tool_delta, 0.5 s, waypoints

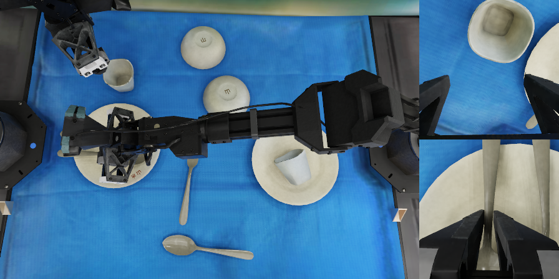R -226 634 121, -64 76 0, 1 2 100, 7. L -228 541 311, 8 100 4, 48 0 -88, 66. Camera 678, 2 97 24, 100 -2 0

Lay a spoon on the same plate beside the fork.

R498500507499502498493 L500500500500500500501
